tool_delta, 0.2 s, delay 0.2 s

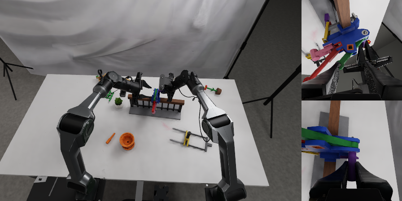R 70 757 596, -47 84 28, 10 -27 96, 13. L -17 686 535, 74 64 20, 15 -45 88, 46. Camera 910, 0 82 57, 100 0 0

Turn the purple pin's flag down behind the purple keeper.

R503500501502501503515 L500500500500500500501
